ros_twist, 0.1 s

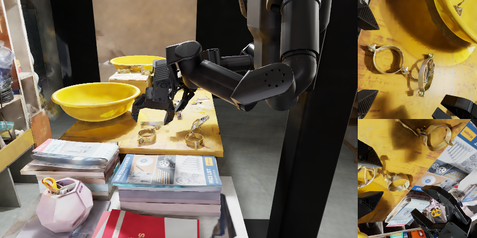R 350 -34 98, 49 66 -57, 65 16 75, 44. L 421 110 81, 25 -47 -85, -96 -20 -17, 99. Camera 291 1002 459, 3 -93 -37, -100 -3 1

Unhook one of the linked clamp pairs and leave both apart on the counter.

right_twist: {linear: {x: -0.008, y: 0.031, z: -0.003}, angular: {x: 0.02, y: -0.03, z: 0.07}}
right_gripper: {position: 0.043}
left_twist: {linear: {x: 0.002, y: -0.013, z: 0.000}, angular: {x: 0.03, y: 0.01, z: -0.06}}
left_gripper: {position: 0.099}
